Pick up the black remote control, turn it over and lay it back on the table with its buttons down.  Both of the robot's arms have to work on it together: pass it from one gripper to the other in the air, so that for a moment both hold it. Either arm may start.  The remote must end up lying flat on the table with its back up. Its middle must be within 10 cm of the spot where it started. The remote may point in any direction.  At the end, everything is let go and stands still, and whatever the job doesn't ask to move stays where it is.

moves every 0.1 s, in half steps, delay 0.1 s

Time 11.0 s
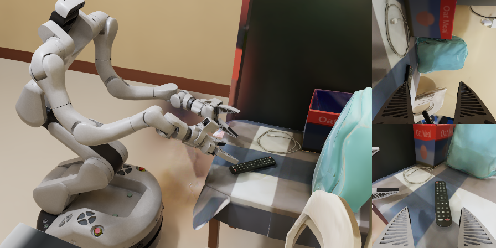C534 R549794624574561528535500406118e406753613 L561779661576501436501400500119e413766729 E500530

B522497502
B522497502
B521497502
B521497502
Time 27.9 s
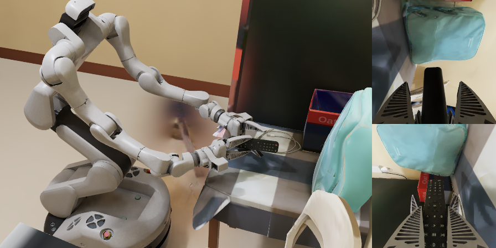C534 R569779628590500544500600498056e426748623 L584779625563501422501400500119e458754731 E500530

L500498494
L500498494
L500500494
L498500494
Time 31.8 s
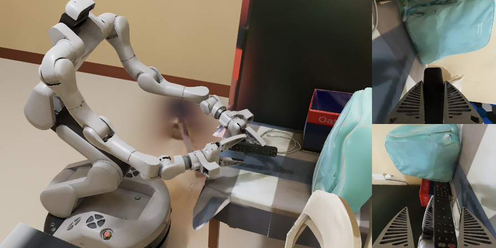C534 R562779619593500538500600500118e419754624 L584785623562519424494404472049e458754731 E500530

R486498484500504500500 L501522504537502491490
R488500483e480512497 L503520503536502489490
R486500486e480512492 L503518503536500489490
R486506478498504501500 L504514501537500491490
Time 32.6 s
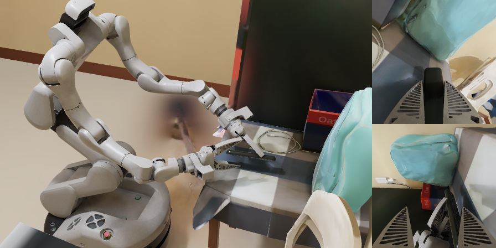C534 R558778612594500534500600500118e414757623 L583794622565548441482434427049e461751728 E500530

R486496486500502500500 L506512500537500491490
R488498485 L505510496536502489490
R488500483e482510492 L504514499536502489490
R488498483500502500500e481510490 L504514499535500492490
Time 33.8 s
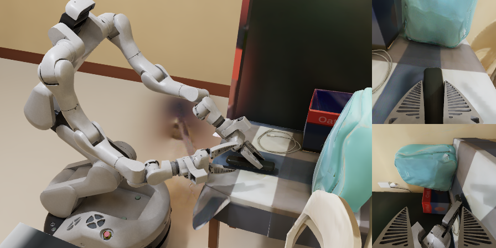C534 R553776603595500531500600500118e410759620 L583804621572564473474490404049e470741714 E500530

R495498493 L504502501509500497490
R495498493500502500500 L505502502506498498490
R495500493e489506498 L505502502506498498490
R496500495 L504502501506500498490
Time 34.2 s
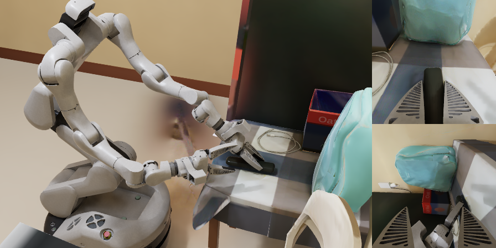C534 R552776602595500531500600500118e410759620 L583806621573564477473497404049e471739711 E500530

R495504493 L504502501505500496490
R497502497 L504500501
R497502497 L504500501504500499490
R497502497 L503502503
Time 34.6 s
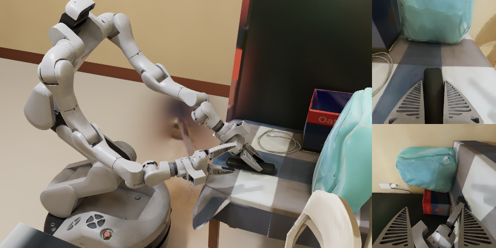C534 R552776601595500530500600499118e409759619 L583807621574564479473499404049e471738710 E500530

R495500498 L505500502
R495500498 L503502503
R497500497 L503502501
R496500495 L504502501
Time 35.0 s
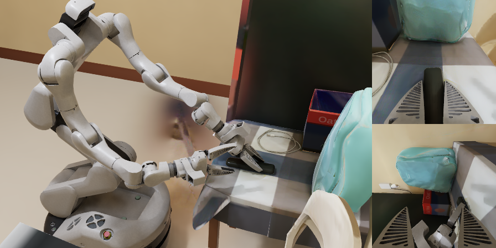C534 R551776600595500530500600499118e408759619 L583807621574564479473500404049e472738709 E500530

R496500495 L503504501
R497500497502502499500 L504502501
R497498497e489506500 L504502499
R497498497 L503502501
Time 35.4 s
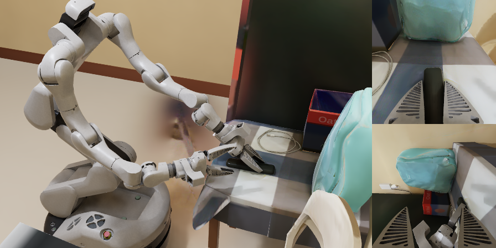C534 R551776599596500530500600500118e408760618 L583808621574564479473500404049e472737709 E500530

R497504497
hold
hold
hold
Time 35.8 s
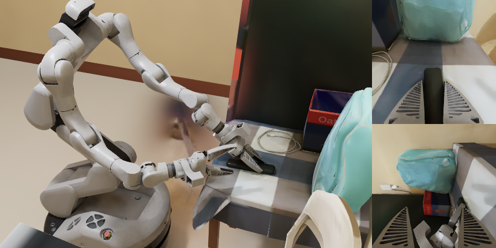C534 R550776598596500529500600500118e407760618 L583808621574564479473500404049e472737709 E500530

hold
L501500502500498500534
L501500502500498500534
L500502500500500500529
L500500500500500500506
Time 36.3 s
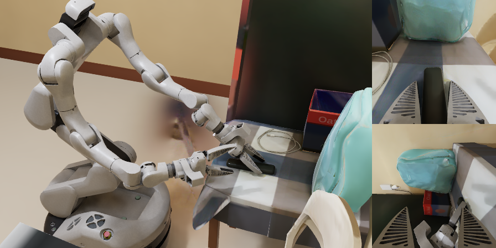C534 R550776598596500529500600500118e407760618 L583809621574564480473501404078e472737709 E500530

hold
hold
hold
L496484501499500498525
L492468503499500496525
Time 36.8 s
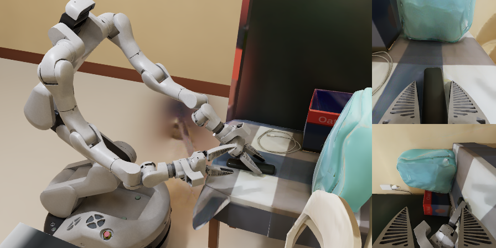C534 R550776599596500529500600500118e407760618 L584808621574564480473501404086e471738709 E500530

L477446506499500496513
L461430510499498496500
L447426513498500494500
L439432514499500496500
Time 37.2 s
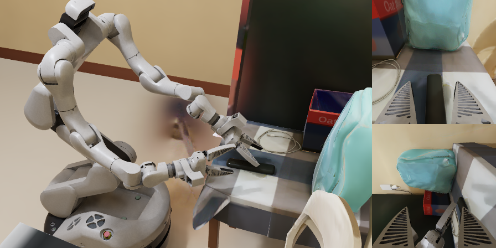C534 R550776599596500529500600500118e407760618 L579794623578560480475501403104e467743712 E500530

L443450514497500499500e449542499
L450460508497502499500e448536491
L464486496
L483500495
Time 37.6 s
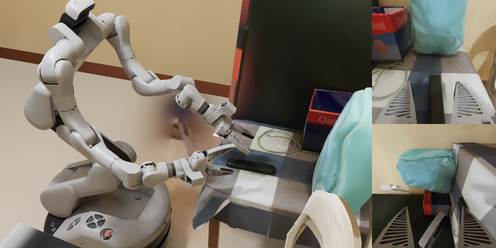C534 R550776599596500529500600500118e407760618 L570783626579558480475500403104e459750713 E500530

L496502501
hold
hold
hold
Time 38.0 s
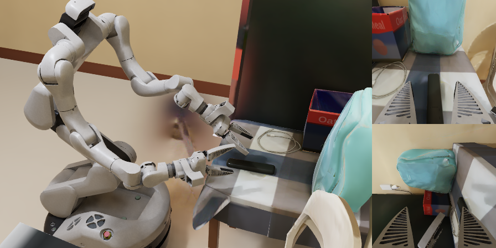C534 R550776599596500529500600500118e407760618 L569783626579558479474500403104e458751713 E500530

hold
hold
hold
hold
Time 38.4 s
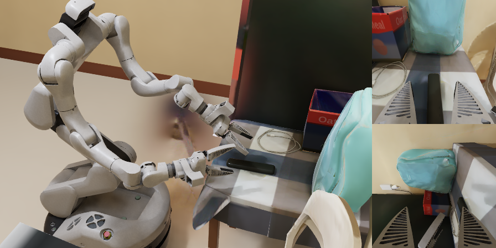C534 R550776599596500529500600500118e407760618 L569783626579558479474500403104e458751713 E500530

hold
hold
hold
hold
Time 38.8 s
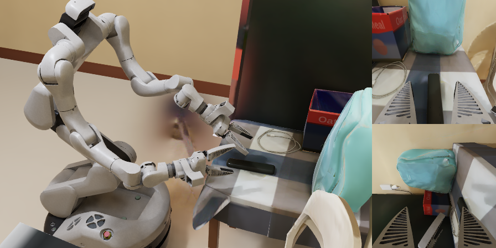C534 R550776599596500529500600500118e407760618 L569783626579558479474500403104e458751713 E500530

hold
hold
hold
hold
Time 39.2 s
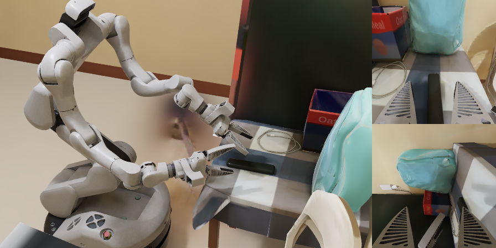C534 R550776599596500529500600500118e407760618 L569783626579558479474500403104e458751713 E500530

done
